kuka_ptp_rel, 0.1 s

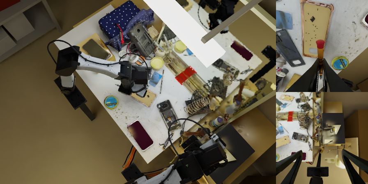R joints -12 76 98 -83 -6 -12, 276 -351 315, 48 0 -88, 2 -100 1, 98. L joints -41 101 73 -58 0 20, 248 96 76, 4 -3 -100, -88 -48 -2, 12. Camera 22 -255 1338, 19 24 -95, 79 -62 0

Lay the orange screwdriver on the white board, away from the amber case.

L: PTP_REL {A1 1.10, A2 -1.83, A3 -2.93, A4 0.30, A5 -0.27, A6 -0.17}
L: GRIP(0.0)
